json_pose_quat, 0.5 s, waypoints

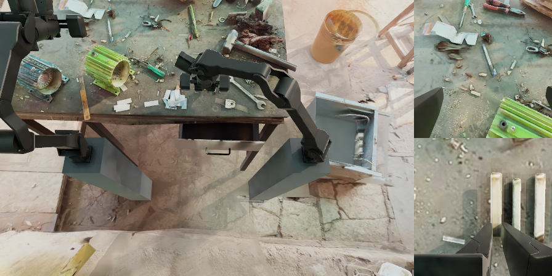R 277 -27 25, 28 -1 -96, -4 -100 0, 6. L 355 423 283, 77 -2 -64, -1 -100 2, 86. Camera -263 -21 920, 34 -1 -94, 0 -100 1
{"right": {"position": [0.277, -0.027, 0.025], "rotation": [0.000, 0.990, -0.018, 0.140], "gripper": 0.006}, "left": {"position": [0.355, 0.423, 0.283], "rotation": [0.010, 0.905, -0.003, 0.426], "gripper": 0.086}}

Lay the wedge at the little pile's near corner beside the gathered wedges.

{"right": {"position": [0.277, -0.027, 0.017], "rotation": [0.000, 0.990, -0.017, 0.141], "gripper": 0.002}, "left": {"rotation": [0.010, 0.904, -0.003, 0.426]}}
